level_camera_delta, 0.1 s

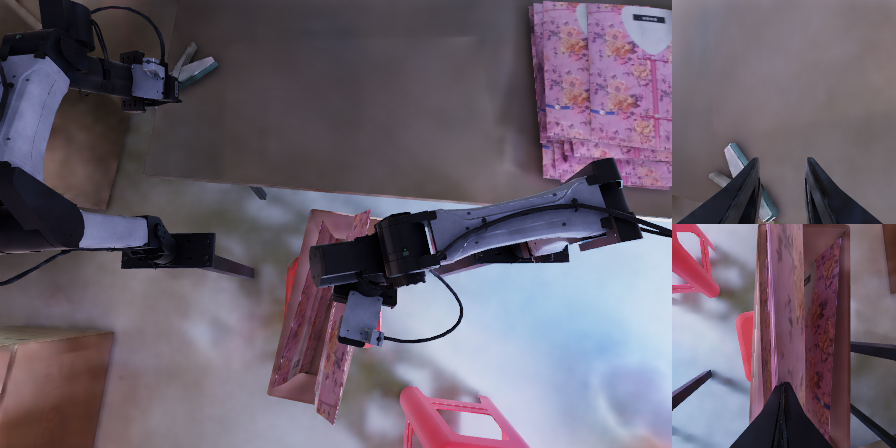R 14 679 -2, -22 90 -38, -97 -15 20, 1. L -340 663 410, 55 79 27, -7 36 -93, 31. Camera 849, -3 98 20, 100 3 0

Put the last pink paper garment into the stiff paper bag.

R488554501502502482499 L500500500500500500501
